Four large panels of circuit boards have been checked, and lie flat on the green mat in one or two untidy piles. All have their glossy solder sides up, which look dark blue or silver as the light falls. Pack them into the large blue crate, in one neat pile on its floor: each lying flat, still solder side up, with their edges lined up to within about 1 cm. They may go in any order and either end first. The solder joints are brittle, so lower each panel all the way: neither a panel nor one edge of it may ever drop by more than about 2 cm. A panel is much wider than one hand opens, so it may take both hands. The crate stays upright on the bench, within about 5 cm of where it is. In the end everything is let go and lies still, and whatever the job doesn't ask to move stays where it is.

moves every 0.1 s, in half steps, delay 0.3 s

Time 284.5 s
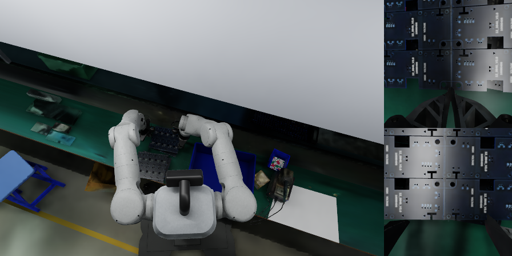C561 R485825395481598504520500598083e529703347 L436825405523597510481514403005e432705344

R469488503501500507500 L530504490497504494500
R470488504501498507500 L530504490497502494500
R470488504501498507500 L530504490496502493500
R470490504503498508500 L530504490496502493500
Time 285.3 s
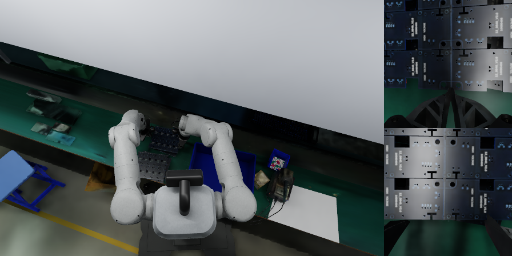C561 R485825395481598504520500598083e529703347 L436825405522597509481514403005e432705344

R473504501501498507500 L533520487496502493500
R475502503501498507500 L533516490499502493500
R480498503501498504500 L528508492499504496500
R482496501 L523504492
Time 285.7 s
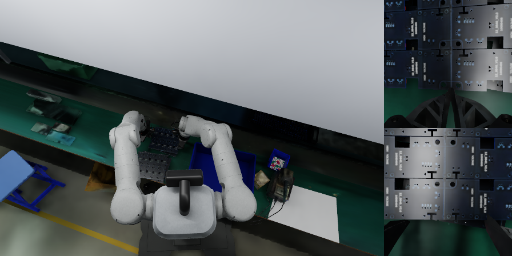C561 R485827395481598504520500598083e529705347 L436827405522597509481514403005e432707344

R484498499501498501500 L520504492497502497500
R487498499 L516504493499502499500
R490498499500500500500 L513502493
R492500497 L511502494499502501500
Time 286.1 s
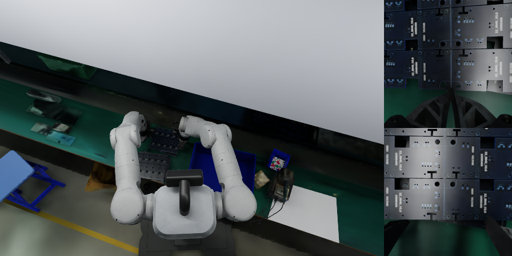C561 R485828396481598504520500598083e528706347 L436828405522597510481514403005e432708344

R493500499 L507502496
R496500499500500500500 L506502497
R496500499 L503502497500500500500
R499502499499500499500
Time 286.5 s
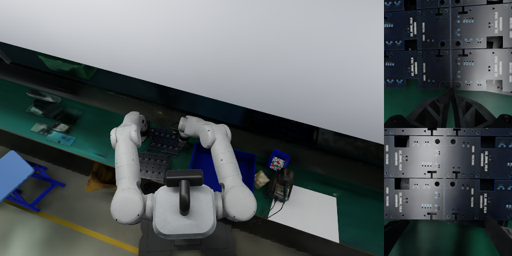C561 R485828395483598504520499598083e528706347 L436828405521597509480514403005e433708344

R501502499 L500502497499500501500
R501502499500500497500 L499502499
R503502497 L499502499500500503500
R506504497 L496502496
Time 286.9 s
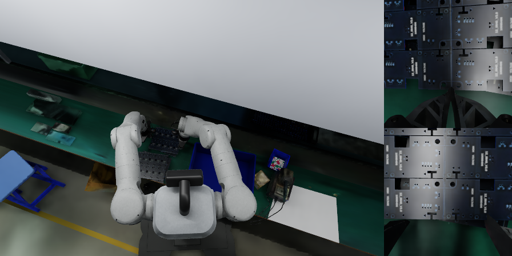C561 R485829395483599504520500598083e528706347 L436828405521597510480514403005e433708344

R507504499500500497500 L496502496
R507502499 L494502500
R506502500 L496506499
R504502499 L496510496
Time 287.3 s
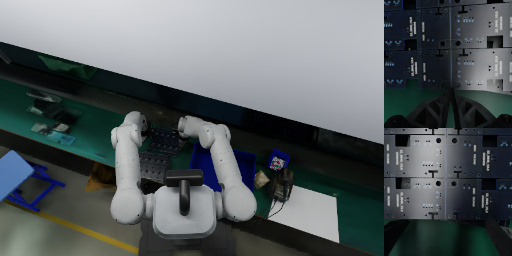C561 R485829395484599504520500598083e527706347 L436828405520598510480514403005e433708344

R504502499 L497510494
L497506494
L497504494
L497504497
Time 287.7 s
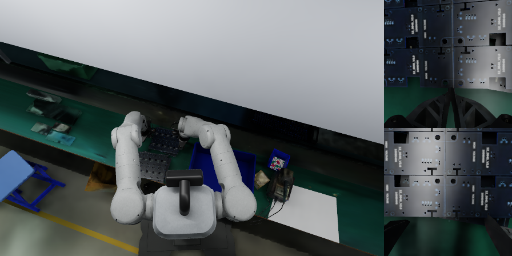C561 R486829395485599504520499598083e527706347 L436829406519598510480514403005e433708344

L497504497
L499504496
L499502496
hold
hold
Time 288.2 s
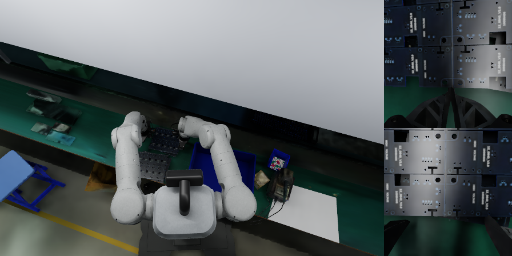C561 R486829395485599504520499598083e527706347 L436829406519598510480514403005e433709344

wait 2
L500502500516498499500
R499502501 L500504500531498494500
R494502503500498503500 L500500492517500494500
R489500503501498507500 L503496494503502494500
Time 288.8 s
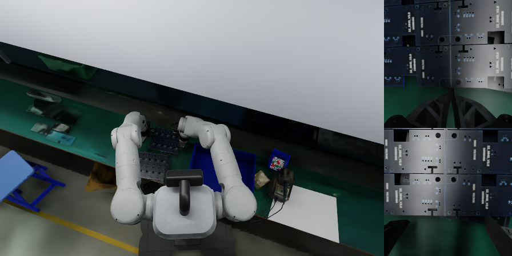C561 R486829395485599504520499598083e527706347 L436830406520597512480516403005e433708344

R486496503501500507500 L511494503
R484494501 L514496503501500496500
R480490503500500506500 L516496501500500494500
R480490503501500507500 L516496501
